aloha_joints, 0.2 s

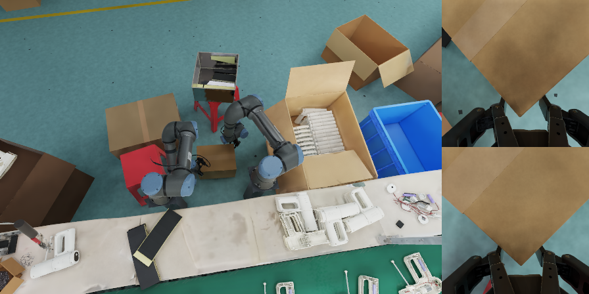R joints 82 -198 -110 44 84 41, -262 -111 215, -9 12 -99, 76 65 1, 53. L joints 110 -184 -83 -20 102 -113, -468 224 212, 33 -11 -94, -74 -65 -19, 53. Camera 324 -2 2049, -40 6 -92, 14 99 0
[1.916, -3.208, -1.447, -0.348, 1.784, -1.967, 0.61, 1.439, -3.464, -1.913, 0.771, 1.466, 0.707, 0.61]

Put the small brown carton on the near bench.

[1.916, -3.192, -1.459, -0.355, 1.798, -1.971, 0.15, 1.436, -3.444, -1.929, 0.777, 1.457, 0.706, 0.15]
